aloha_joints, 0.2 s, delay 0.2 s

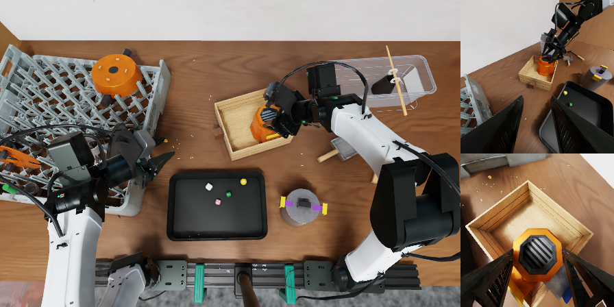R joints 13 109 74 -26 -31 -44, 421 -78 96, 30 58 -76, 90 -44 1, 71. L joints 17 61 40 -28 61 45, 280 187 208, 57 -73 -38, -79 -62 1, 39. Camera 64 35 789, 33 1 -94, 1 -100 0
[0.303, 1.073, 0.693, -0.484, 1.069, 0.788, 0.43, 0.225, 1.911, 1.296, -0.459, -0.538, -0.772, 0.78]

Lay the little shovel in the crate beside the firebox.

[0.303, 1.073, 0.693, -0.484, 1.069, 0.788, 0.44, 0.226, 1.884, 1.303, -0.469, -0.536, -0.772, 0.99]
